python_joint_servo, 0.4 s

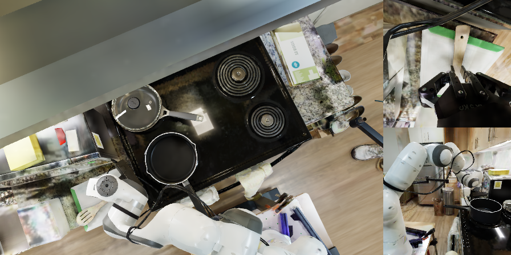R joints 34 39 12 -95 7 139 -65, 489 521 29, -6 22 -97, -97 -25 1, 23. Camera 452 177 1271, 13 -6 -99, -41 -91 0
arm.servo_j([0.586, 0.681, 0.211, -1.654, 0.116, 2.435, -1.142])
arm.gripper.move(0.023)

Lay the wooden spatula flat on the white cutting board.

arm.servo_j([0.580, 0.695, 0.214, -1.640, 0.124, 2.434, -1.159])
arm.gripper.move(0.000)
